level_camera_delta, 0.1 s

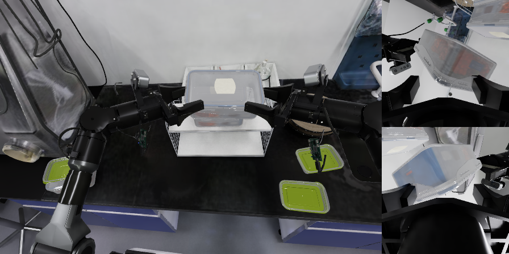R 116 357 343, -85 13 51, -52 -36 -77, 86. L -48 343 356, 91 14 39, -41 31 86, 86. Camera 813, -10 79 61, 99 13 0

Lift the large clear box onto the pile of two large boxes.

R494488548503505502500 L498500551499498499501
